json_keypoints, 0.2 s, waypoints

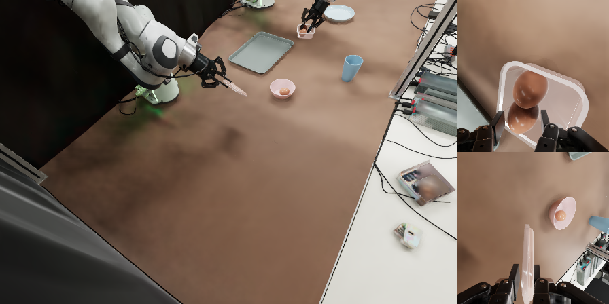R 367 -489 205, 57 42 -71, 25 73 63, 20. L 403 280 47, -33 -39 -86, 73 47 -50, 48. Camera 853 -1124 863, -36 44 -82, 83 55 -8
{"right": {"points": [298.3, -538.9, 289.7, 361.8, -503.7, 192.0, 371.7, -474.4, 217.2]}, "left": {"points": [442.8, 326.5, 149.9, 427.5, 295.8, 30.0, 378.0, 263.6, 63.9]}}

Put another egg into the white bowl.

{"right": {"points": [298.2, -538.8, 289.5, 364.2, -496.3, 198.1, 369.2, -481.5, 210.9]}, "left": {"points": [440.5, 322.8, 142.4, 425.5, 292.2, 22.3, 375.6, 260.0, 56.2]}}
